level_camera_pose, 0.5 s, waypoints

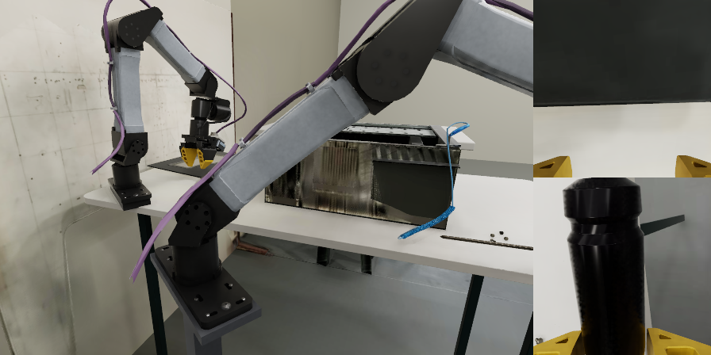R 457 234 384, 36 87 32, -41 46 -78, 26. L -214 242 912, -9 98 -19, 84 -3 -54, 47. Camera 289, 0 30 95, 100 0 0
R614559346536587532459546422026 L447561478491598481584497446047

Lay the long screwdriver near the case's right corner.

R617564360538587532461547421000 L444562476486596477585499447046
